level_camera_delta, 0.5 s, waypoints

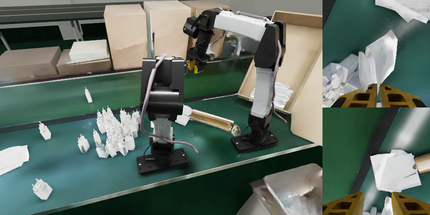R 160 388 746, -12 98 15, 61 19 -77, 27. L -26 502 582, -24 96 14, 80 27 -53, 1. Camera 613, 0 65 76, 100 0 0

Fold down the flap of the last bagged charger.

R500501500500500500501 L500505496526496544499
